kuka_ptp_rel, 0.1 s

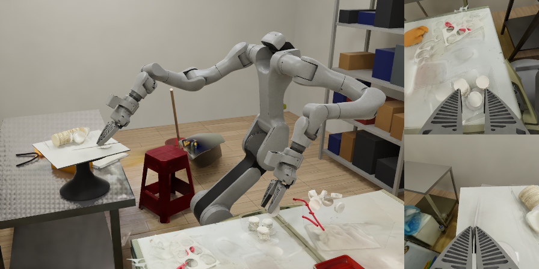R joints -26 -8 -32 -64 56 -66 -28, 803 -34 263, 68 20 -71, 26 -97 -2, 5. L joints 154 33 -57 -146 -53 64 -3, 251 474 113, 49 7 -87, -8 -99 -12, 51. Camera 956 1687 911, -32 -88 -34, -94 34 0

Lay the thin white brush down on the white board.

R: PTP_REL {A1 -0.23, A2 -0.57, A3 -1.08, A4 0.33, A5 0.13, A6 1.02, A7 0.65}
R: GRIP(2.0)
L: GRIP(52.2)
